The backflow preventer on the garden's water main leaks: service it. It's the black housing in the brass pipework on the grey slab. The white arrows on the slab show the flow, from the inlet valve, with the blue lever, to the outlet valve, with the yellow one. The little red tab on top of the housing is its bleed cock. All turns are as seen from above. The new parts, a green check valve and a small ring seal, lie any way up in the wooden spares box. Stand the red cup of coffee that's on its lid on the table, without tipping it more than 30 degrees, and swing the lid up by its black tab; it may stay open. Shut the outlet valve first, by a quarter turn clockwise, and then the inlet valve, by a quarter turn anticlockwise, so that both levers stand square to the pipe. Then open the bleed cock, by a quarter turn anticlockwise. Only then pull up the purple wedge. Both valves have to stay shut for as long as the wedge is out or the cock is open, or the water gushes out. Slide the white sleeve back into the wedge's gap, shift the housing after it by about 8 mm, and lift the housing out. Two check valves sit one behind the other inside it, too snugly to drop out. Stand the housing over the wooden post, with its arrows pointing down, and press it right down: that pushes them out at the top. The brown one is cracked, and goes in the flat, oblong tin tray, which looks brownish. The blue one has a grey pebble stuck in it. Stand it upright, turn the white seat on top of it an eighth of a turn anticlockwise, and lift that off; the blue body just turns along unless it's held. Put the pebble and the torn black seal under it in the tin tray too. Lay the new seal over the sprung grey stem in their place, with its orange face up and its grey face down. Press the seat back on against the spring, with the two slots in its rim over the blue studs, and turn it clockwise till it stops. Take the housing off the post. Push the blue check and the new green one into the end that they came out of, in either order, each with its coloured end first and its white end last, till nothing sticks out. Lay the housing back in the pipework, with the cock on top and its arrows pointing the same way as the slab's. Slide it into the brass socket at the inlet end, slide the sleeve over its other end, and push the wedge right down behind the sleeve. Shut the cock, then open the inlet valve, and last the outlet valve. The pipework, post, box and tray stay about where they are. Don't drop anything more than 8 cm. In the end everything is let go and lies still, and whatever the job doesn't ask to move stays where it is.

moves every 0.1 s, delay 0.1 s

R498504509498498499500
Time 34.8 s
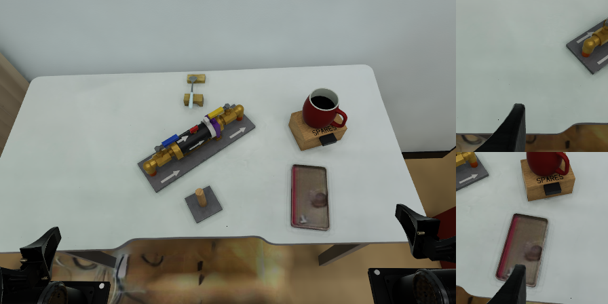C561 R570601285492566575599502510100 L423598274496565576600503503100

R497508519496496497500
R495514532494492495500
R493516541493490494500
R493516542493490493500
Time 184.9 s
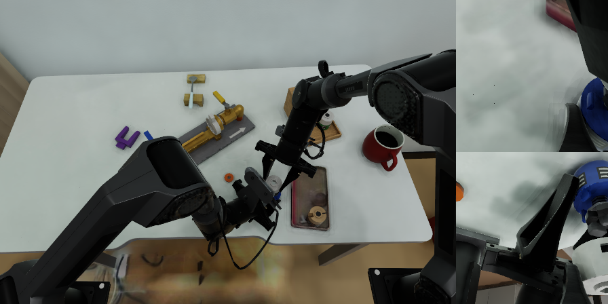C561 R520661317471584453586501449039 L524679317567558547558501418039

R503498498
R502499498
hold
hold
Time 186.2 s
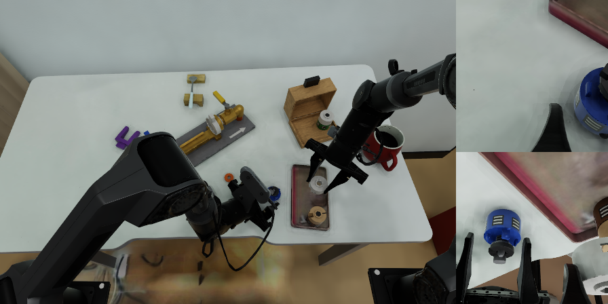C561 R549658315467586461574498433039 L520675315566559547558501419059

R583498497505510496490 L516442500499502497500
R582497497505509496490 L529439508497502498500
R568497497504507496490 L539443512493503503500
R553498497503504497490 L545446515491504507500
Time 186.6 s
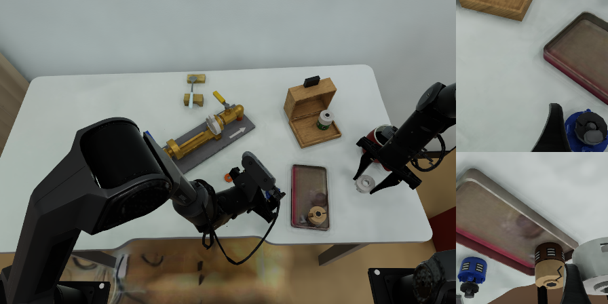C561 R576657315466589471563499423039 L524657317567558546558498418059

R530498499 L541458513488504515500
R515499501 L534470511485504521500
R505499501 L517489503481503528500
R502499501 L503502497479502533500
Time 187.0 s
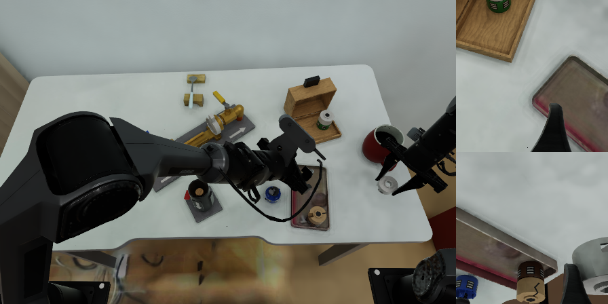C561 R585657314467591474560499420039 L538643324559572536556496417059

R502499501 L482520488477500537500
R502499501 L467529483476500540500
R502499501 L458536479478500538500
R502499501 L455539478481499535500
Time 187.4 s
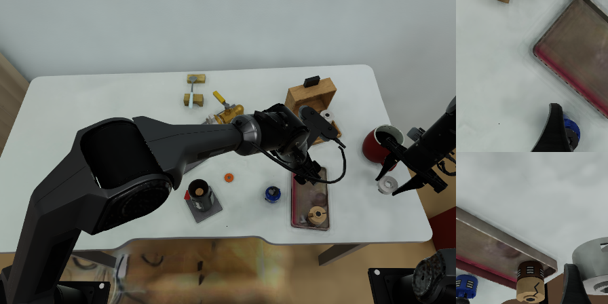C561 R585657314467591474560499420039 L534648322526595515556497417059

R502500502 L467533484487499524500
R502500502 L480525489493499514500
L492512495497500506500
L498503498
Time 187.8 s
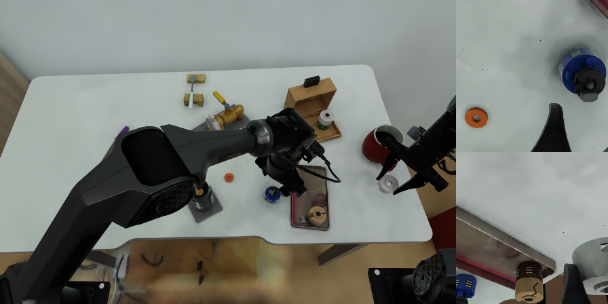C561 R586657315467591474562500421039 L524659317501600500557500418059

hold
L501498500
L501498500
L501498500
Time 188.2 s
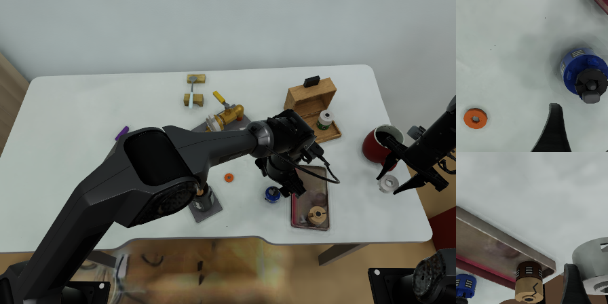C561 R586657315467591474562500421039 L524659317501600500557500418059

hold
hold
L499499498
hold
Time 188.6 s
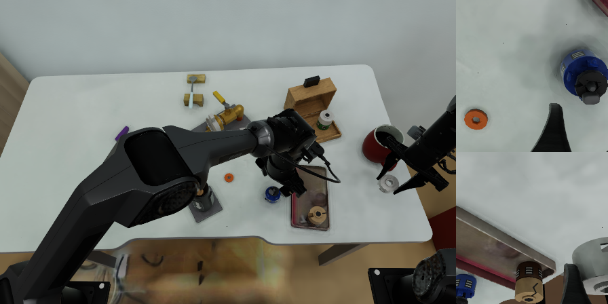C561 R586657315467591474562500421039 L524659318501600500557500418059

hold
hold
L500505498500500500479
L500511498500500500479
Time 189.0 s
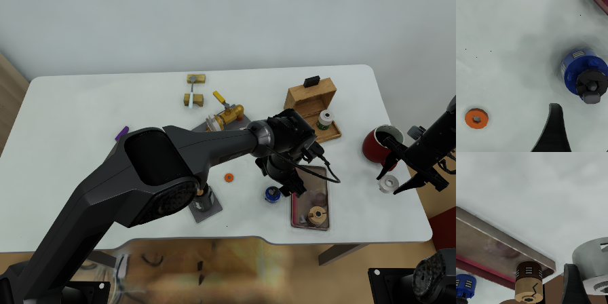C561 R586657315467591474562500421039 L524659318501600500557500418054

L500520498500500500488
L500528498
L500528498
L500524498
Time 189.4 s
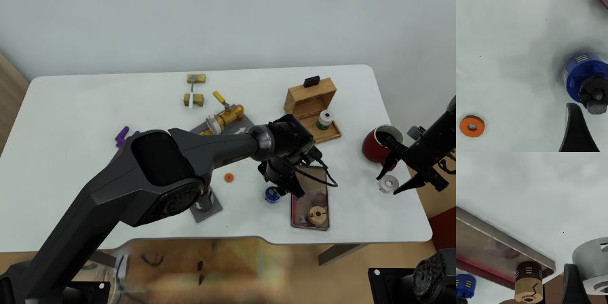C561 R586657315467591474562500421039 L524664317500600500557500418038

L500516499
L500511499
L500507500
L500505500
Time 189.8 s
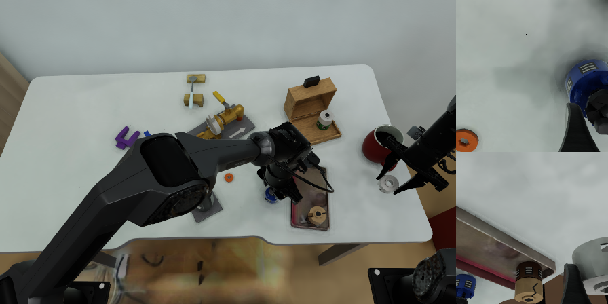C561 R586657315467591474562500421039 L524669317500600500557500418038

L499504499
L500503500
L500503500
L499503500
L500503499
L500503499
L499503500
L499503500
L500503500
L499503499
L499503499
L499503499
L500502500
L500502500
L500502500
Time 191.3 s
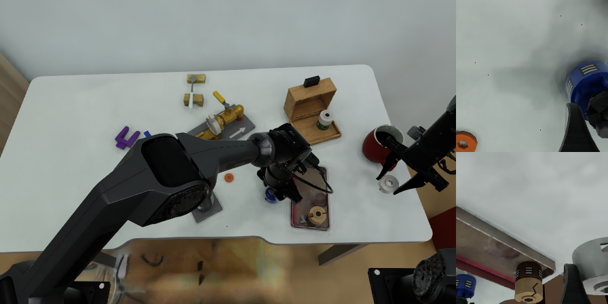C561 R586657315467591474562500421040 L524670317500600500557500418038

L500502500
hold
hold
hold
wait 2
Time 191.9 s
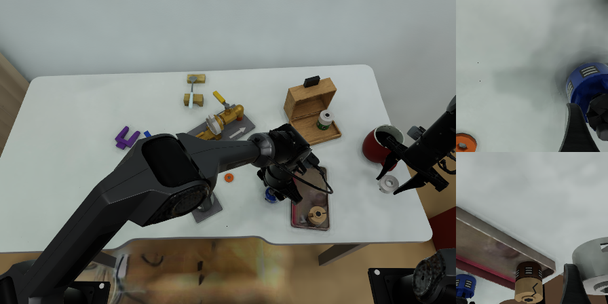C561 R586657315467591474562500421040 L524670317500600500557500418038

L499501499
L499502499
hold
hold
hold
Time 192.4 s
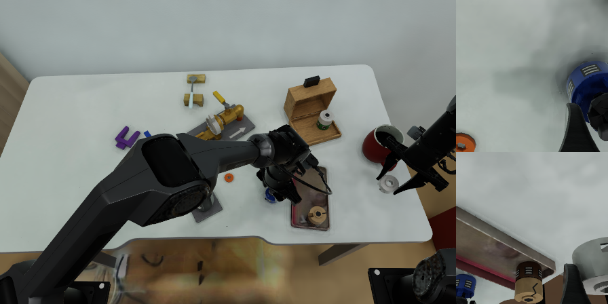C561 R586657315467591474562500421040 L524671317500600500557500418038

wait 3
L500500500500500500495
L500499500500500500495
L500500500500500500495
L500500500500500500495
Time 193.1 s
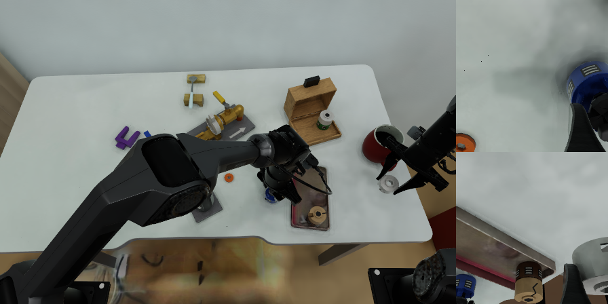C561 R586657315467591474562500421040 L524671317500600500557500418034

L500499500500500500495
L500500500500500500495
L500500500500500500495
L500500500500500500495
